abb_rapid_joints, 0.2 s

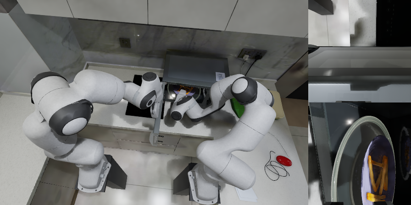R joints -32 51 47 -134 -147 116 96, 522 -187 134, 79 -18 -59, 57 -14 81, 25. L joints -4 0 -41 -144 -16 151 -73, 338 -22 330, 0 -19 -98, 100 -6 1, 0. Camera -175 -22 1225, 52 3 -86, 9 -100 2
T_ROB_R: MoveAbsJ [-32.4,51.2,46.7,-134.1,-146.7,116.3,95.8], vmax, fine, tool0;
T_ROB_R: g_MoveTo 24.9;
T_ROB_L: MoveAbsJ [-3.9,0.4,-41.4,-144.2,-15.5,151.0,-73.4], vmax, fine, tool0;
T_ROB_L: g_MoveTo 0.0;

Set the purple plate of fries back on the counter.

T_ROB_R: MoveAbsJ [-30.7,51.3,45.5,-132.9,-145.7,116.9,95.7], vmax, fine, tool0;
T_ROB_R: g_MoveTo 26.3;
T_ROB_L: MoveAbsJ [-3.7,-0.4,-41.3,-144.7,-16.4,150.9,-72.7], vmax, fine, tool0;
